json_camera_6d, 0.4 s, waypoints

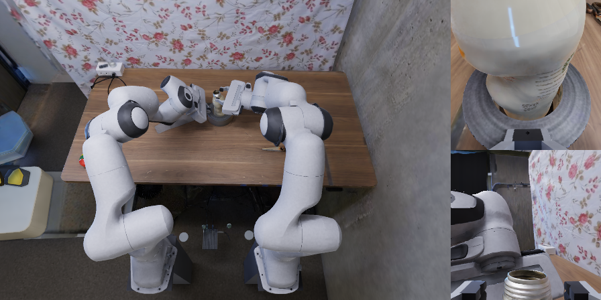R -26 -268 1300, -97 -22 13, 26 -81 53, 58. L -87 -207 1383, 63 34 70, 9 86 -49, 0. Camera 1163, 1 -50 -87
{"right": {"position": [-0.026, -0.268, 1.300], "rotation": [0.010, -0.545, -0.838, 0.256, -0.809, 0.529], "gripper": 0.058}, "left": {"position": [-0.087, -0.207, 1.383], "rotation": [0.771, -0.374, -0.515, 0.089, 0.864, -0.495], "gripper": 0.000}}

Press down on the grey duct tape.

{"right": {"position": [0.012, -0.263, 1.288], "rotation": [0.010, -0.547, -0.837, 0.254, -0.808, 0.531], "gripper": 0.060}, "left": {"position": [-0.098, -0.222, 1.354], "rotation": [0.772, -0.373, -0.515, 0.088, 0.865, -0.495], "gripper": 0.000}}
